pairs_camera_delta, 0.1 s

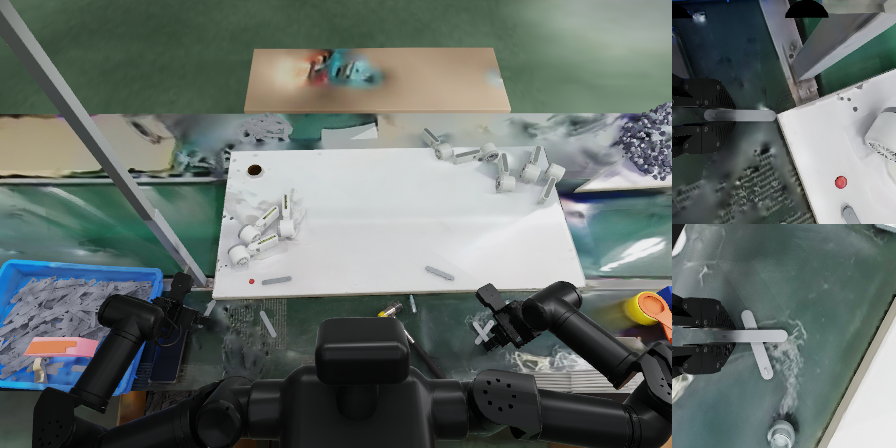R 462 358 1220, 1 52 85, 88 -41 24, 15. L -412 292 1265, 9 28 95, 94 28 -17, 15. Camera 1222, -1 -52 -86

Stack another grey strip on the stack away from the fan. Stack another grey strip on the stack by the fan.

R: position x=-1 y=-13 z=-19 rotation rx=+0.0 ry=-0.7 rz=-1.2 grip=-15 | L: position x=-1 y=+1 z=-10 rotation rx=-0.5 ry=+0.1 rz=+0.0 grip=-13
